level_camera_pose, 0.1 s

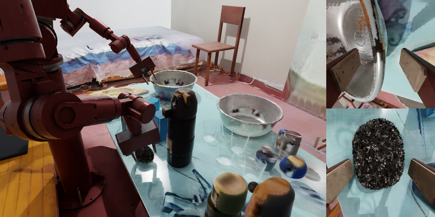R -73 551 633, 13 94 30, 92 -23 32, 74. L -74 497 1243, 49 87 6, -87 49 -8, 52. Camera 590, 0 49 87, 100 0 0
R482638408513594530592477532074 L481624561549587506413549492052

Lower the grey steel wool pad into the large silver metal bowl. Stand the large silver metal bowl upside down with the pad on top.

R482639409513594531591477533074 L482626561549587505413549491052
